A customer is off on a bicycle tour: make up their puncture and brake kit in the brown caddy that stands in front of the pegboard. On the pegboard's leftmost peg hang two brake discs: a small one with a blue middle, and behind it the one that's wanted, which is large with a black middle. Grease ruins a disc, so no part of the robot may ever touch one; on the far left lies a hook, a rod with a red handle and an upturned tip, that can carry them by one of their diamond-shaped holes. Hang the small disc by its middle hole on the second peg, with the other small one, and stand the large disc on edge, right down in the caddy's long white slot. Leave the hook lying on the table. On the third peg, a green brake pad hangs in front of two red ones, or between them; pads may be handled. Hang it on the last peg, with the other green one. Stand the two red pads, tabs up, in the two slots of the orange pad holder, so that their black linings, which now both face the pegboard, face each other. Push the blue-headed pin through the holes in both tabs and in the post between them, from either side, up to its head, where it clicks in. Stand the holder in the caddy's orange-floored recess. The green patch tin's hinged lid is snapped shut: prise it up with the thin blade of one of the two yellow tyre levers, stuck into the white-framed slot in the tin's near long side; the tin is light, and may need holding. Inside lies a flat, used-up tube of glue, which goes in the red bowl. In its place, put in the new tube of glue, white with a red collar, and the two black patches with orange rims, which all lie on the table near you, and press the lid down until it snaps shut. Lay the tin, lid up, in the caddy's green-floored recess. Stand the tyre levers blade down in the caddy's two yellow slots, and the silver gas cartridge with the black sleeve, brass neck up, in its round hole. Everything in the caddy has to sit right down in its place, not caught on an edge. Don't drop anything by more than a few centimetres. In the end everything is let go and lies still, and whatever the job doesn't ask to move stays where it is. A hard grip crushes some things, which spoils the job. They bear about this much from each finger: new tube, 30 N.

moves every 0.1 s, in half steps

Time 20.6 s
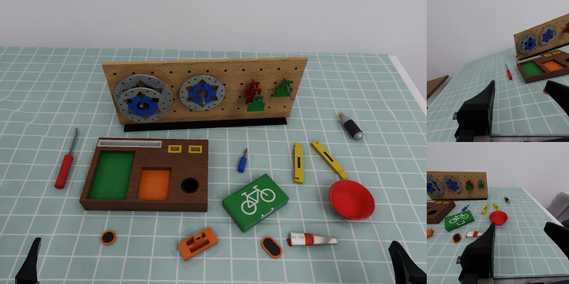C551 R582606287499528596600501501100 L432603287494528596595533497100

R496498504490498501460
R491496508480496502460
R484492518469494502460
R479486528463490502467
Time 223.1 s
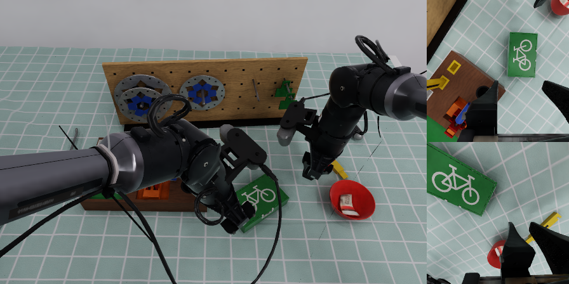C551 R557629335494600505550499586036 L513625313528594518559498420087

R530504535504540507500 L577526527504508496500
R534504537504546507500 L577524527506508495500
R526502528503534506500 L553516519504506496500
R529502531503536506500 L531508510
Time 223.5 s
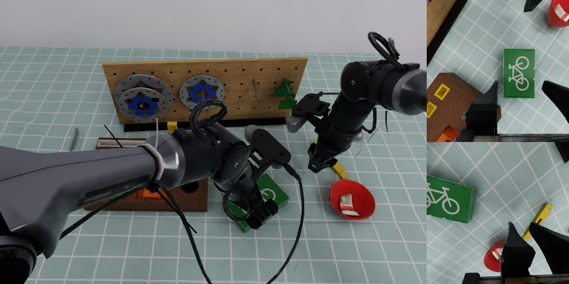C551 R561630340493600507567499575036 L522629317530593519557499418087

R529504534505538506500 L514502503
R525502526504534504500 L510500502
R525502526504532504500 L507502502
R522500526503528506500 L506502500
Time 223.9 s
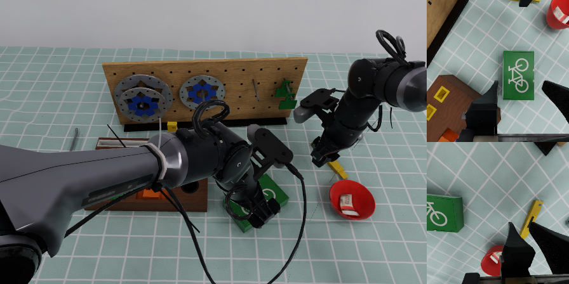C551 R565631344493599510578499563036 L523629317531593520557499418087

R523500525504528507500 L506502500
R520500522503526506500 L504502502
R514500515503518503500 L503500500
R511500515503516503500
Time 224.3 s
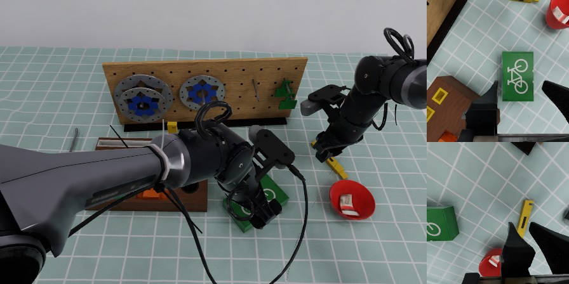C551 R568631346493599511584500554036 L524629317531593519556499417087

R512500513503516503500
R515498516504518504500
R516498518504518504500
R512498516504516504500
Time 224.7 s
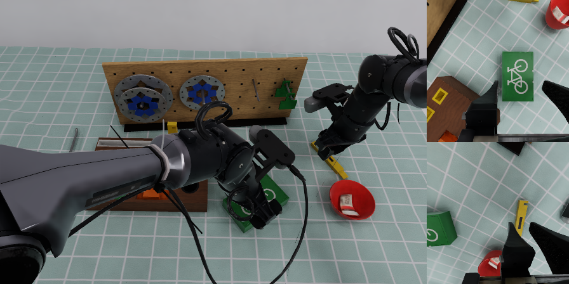C551 R569631348493599512588500548036 L524629317531593520556499417087

R508498512503510503500
R504498507503506503500
R503498506504506502500
R501498504
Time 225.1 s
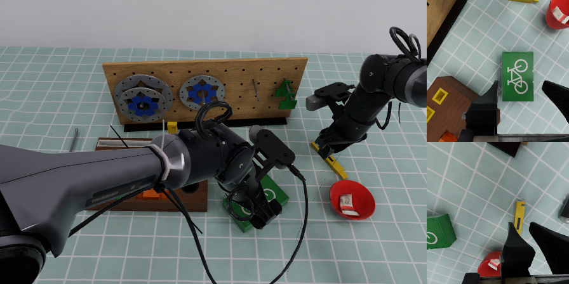C551 R570631349493599513589500546036 L524629317531593520556499417087

R501498504
hold
hold
hold
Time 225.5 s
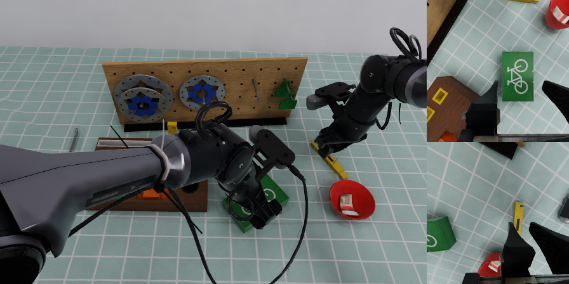C551 R570632349493599514590500544036 L524629317531593520556499417087

hold
hold
hold
hold
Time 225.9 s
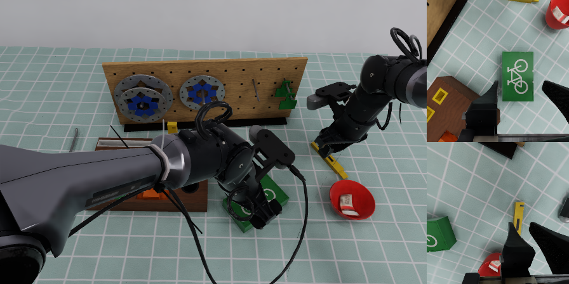C551 R570631349493599514590500544036 L524629317531593520556499417087

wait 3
R496512496497498500500 L501506501
R490522490494498500500 L504512504
R490522490 L503512503
R490528493 L506520503
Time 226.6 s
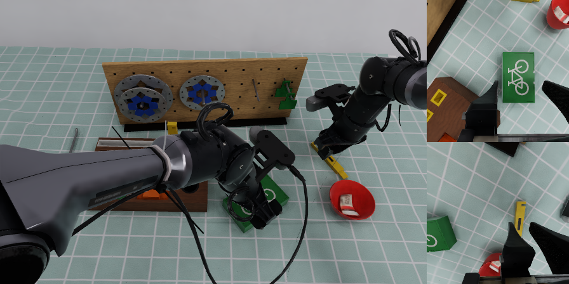C551 R570632349493599513590501544036 L524630318531593520556499417087

R492532497 L507524504
R493530498 L507522504
R493530498 L507520504
R492528500 L508518503
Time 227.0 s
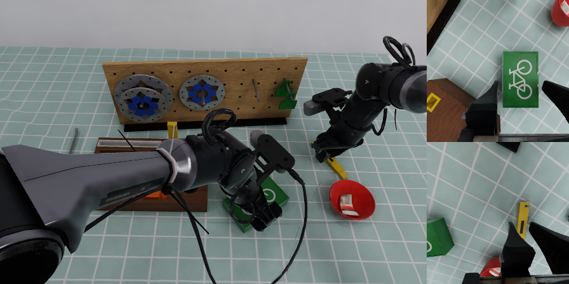C551 R569635349493599513590501544036 L525633318531593520556499417087

R492524500 L508514503
R496516501500498500500 L506510503
R500508506 L503504503
R501504507501500501500 L503502503
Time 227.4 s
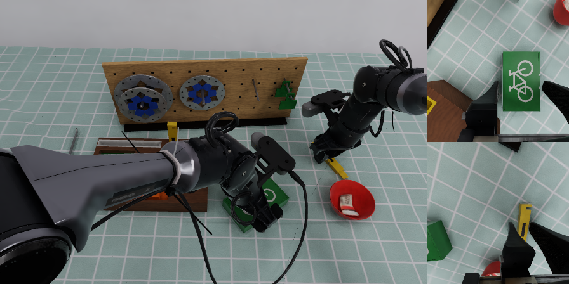C551 R569637349492599514590501544036 L526634318531593520556499417087

R501504507500500500494 L503502503501500501494
R500504506500500500494 L503502503501500501494
R500504506
R501506504
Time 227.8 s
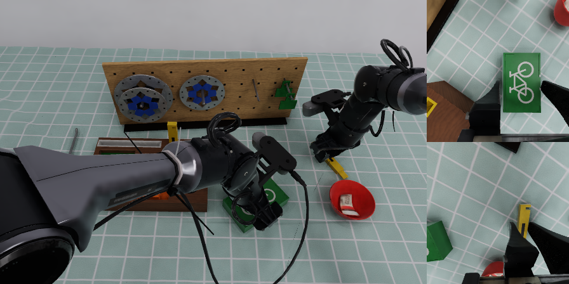C551 R569637349492599514590501544031 L526635319530593520556500417082

R500506503
R500506503
R500504503
hold
hold
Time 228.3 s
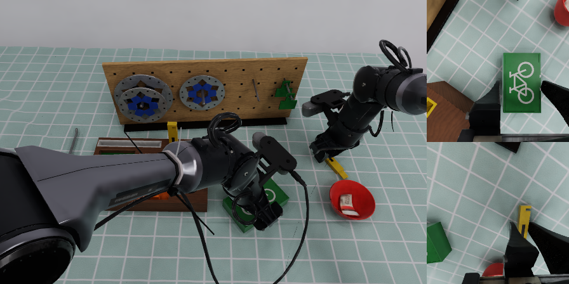C551 R569637350492599514590501544031 L526635319530593520556500417082

hold
hold
R500500500500500500470 L499500499500500500460
R500500500500500500470 L499500499500500500460
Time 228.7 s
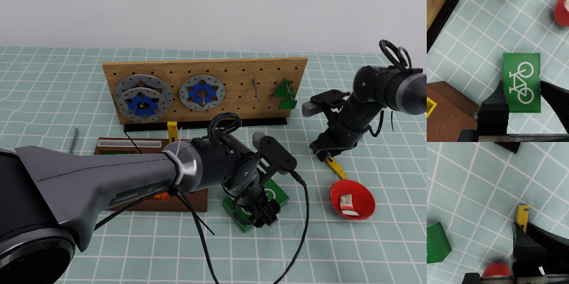C551 R569637350492599514590501544017 L526635319530593520556500417070

R500500500500500500484 L497500500500500500460
R500500500500500500484 L497502500500500500460
R500500500500500500484 L497502500500500500460
hold
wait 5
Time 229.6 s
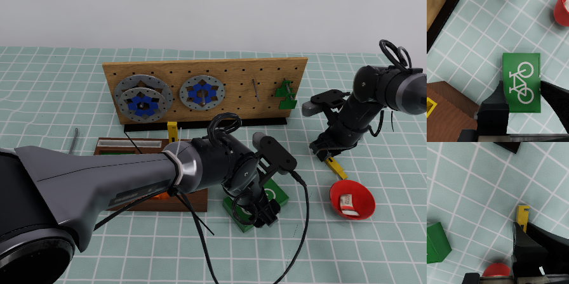C551 R569637350492599514590501544017 L526635319531593520556500417070

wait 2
R501478499500498500490 L496480498
R501456499503496500490 L494460497
R499450496504486499490 L493436498502496496490
R496448493506478497490 L497412506505494490490
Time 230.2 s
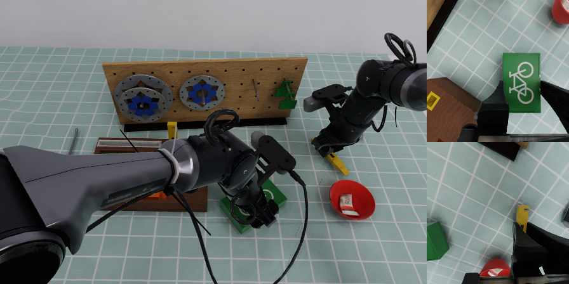C551 R569633351492598516588500547017 L525632317529594519556499417070

R489452485506470497490 L487398512508486485490
R485456478506466497490 L473398515508482485490
R483464472506468497490 L465408516506480486490
R477474467503468497490 L446430515502476490490
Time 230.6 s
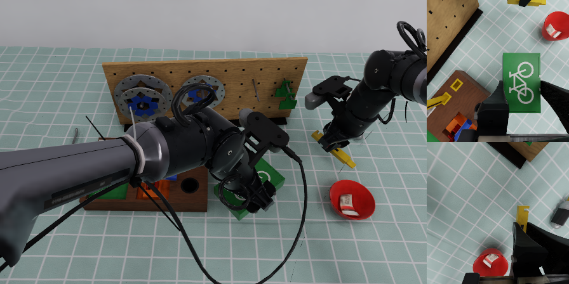C551 R568627349490598519579496561017 L520619319533591525563498423070

R475482461500468497490 L432448515500474494490
R470486459500466497490 L419456516497472497490
R477488469499476499490 L444464514500480497490
R478490471499476499490 L444468514500478497490
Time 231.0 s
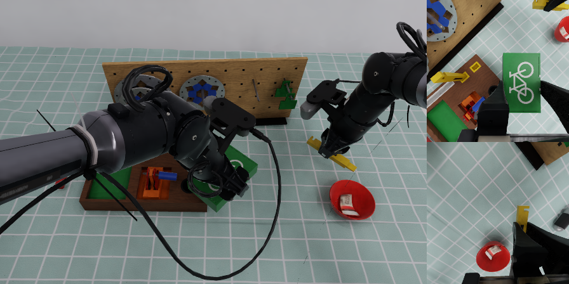C551 R565625344489598517569495573017 L508615321530592527573496432070

R476490468499476499490 L437472515497476497490
R473492459499470499490 L422476516496470498490
R478494468499478499490 L442476513497478497490
R477494469499476499490 L440478512500476497490
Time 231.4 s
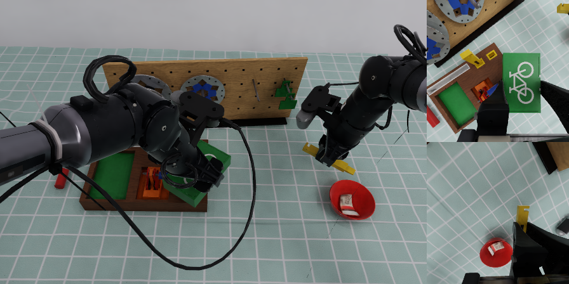C551 R562624339488598514558495581017 L497615322525593528582495443070

R476492468500472500490 L436478513500474497490
R473492462501468499490 L423478514497470497490
R470494459501466499490 L416478518497466497490
R470494459500466497490 L414478517497464497490
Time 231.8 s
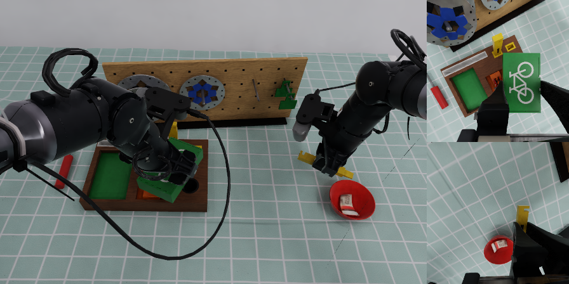C551 R559624334487598512544495590017 L484614324520594529590494457070

R472494464501468499490 L422480516499466499490
R472494464501466499490 L422482516499466499490
R472496461501464499490 L419482516499464499490
R473496462501466499490 L425482513499468499490
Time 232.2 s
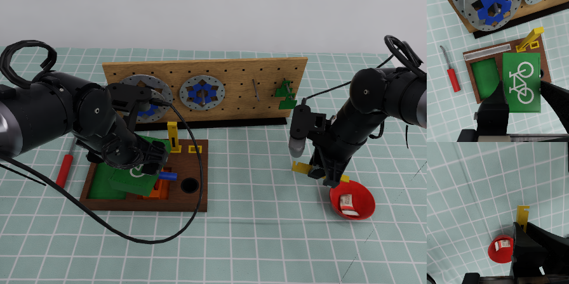C551 R555623329486598510527495596017 L471614326514595529597493476070

R470498459500464500490 L425490513496466498490
R469498458500462500490 L423498514494466500490
R473496465500468500490 L440498512496472498490
R472498461501466499490 L456514508494478500490
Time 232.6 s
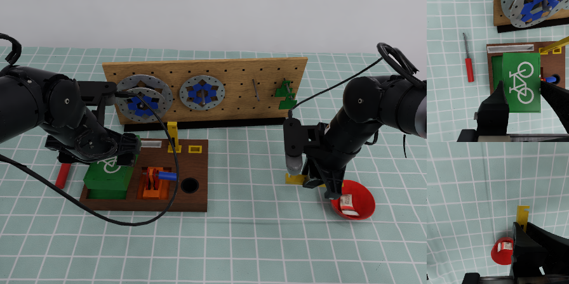C551 R551623324484599507508495600017 L459615327509596528599493493070

R470498456501460499490 L464530509493482501490
R466502449501454499490 L477536508493488501490
R464502449501450499490 L485532511499492501490
R464508449500452500490 L495514513
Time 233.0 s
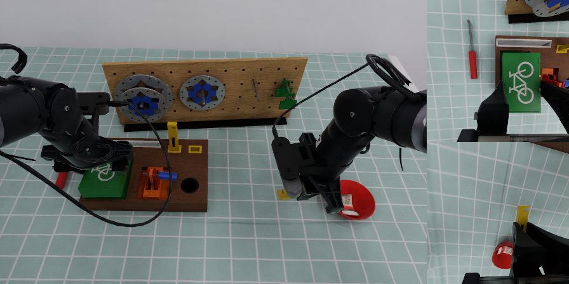C551 R546624317484599503483494598017 L456621327506597524600494499070

R465512451499452499490 L498502513
R472524458496452498490 L500494511
R477536464492452497490 L500492511
R485546475492458497490 L500492511
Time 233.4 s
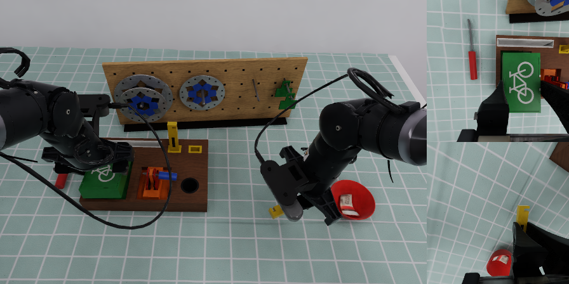C551 R542627312485599497458496591017 L455622327506597524600494500070

R492552480490466495490 L500492511
R496540487493478498490 L501492510
R498534489494488500490 L501492510
R496530490494494500490 L503494509
